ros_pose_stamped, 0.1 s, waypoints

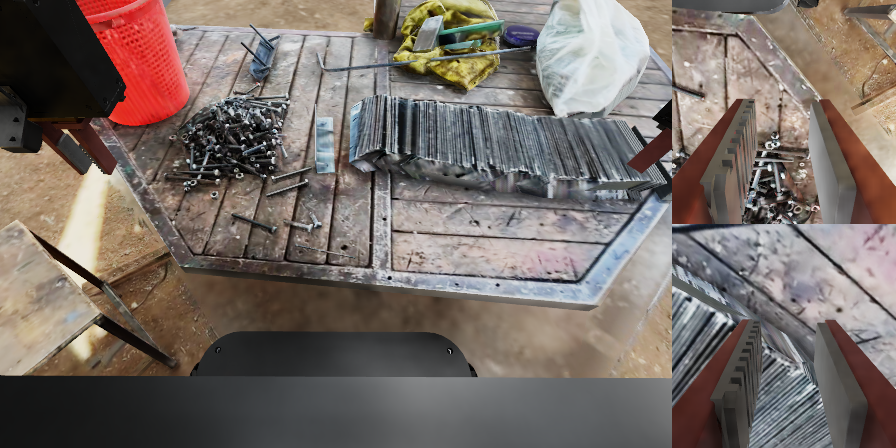R 393 -382 140, 1 1 -100, -57 82 0, 20. L 351 257 170, 0 -1 -100, 0 100 -1, 20. Base. Head 0 57. Camera 109 0 417, 55 0 -83, 0 -100 1
right_pose: {position: {x: 0.3930, y: -0.3820, z: 0.1402}, orientation: {x: -0.297, y: 0.955, z: 0.002, w: 0.004}}
right_gripper: {position: 0.0197}
left_pose: {position: {x: 0.3505, y: 0.2571, z: 0.1702}, orientation: {x: 0.001, y: 1.000, z: -0.006, w: 0.001}}
left_gripper: {position: 0.0196}
base: {forward: 0.0000, left: 0.0000, turn_left: 0.000}
head: {pan: 0.000, tilt: 1.000}

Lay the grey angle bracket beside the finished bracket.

right_pose: {position: {x: 0.3935, y: -0.3815, z: 0.1407}, orientation: {x: -0.297, y: 0.955, z: 0.003, w: 0.005}}
right_gripper: {position: 0.0186}
left_pose: {position: {x: 0.3512, y: 0.2567, z: 0.1704}, orientation: {x: 0.001, y: 1.000, z: -0.006, w: 0.001}}
left_gripper: {position: 0.0204}
base: {forward: 0.0023, left: 0.0008, turn_left: -0.001}
head: {pan: 0.000, tilt: 0.999}
